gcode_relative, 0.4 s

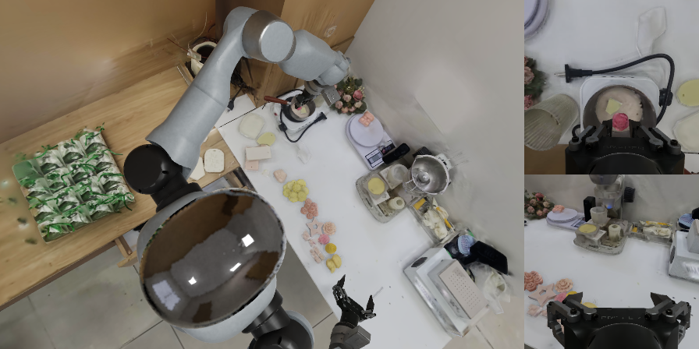R 301 -348 154, 79 20 -58, 26 -97 1, 102. L 575 264 98, 1 9 -100, -100 8 0, 25. Camera -5 -4 1174, 26 12 -96, 78 -61 14

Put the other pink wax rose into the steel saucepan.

T2 G91 G1 X0.6 Y-0.3 Z-0.7 A0.1 B0.1 C-0.4 S36.5
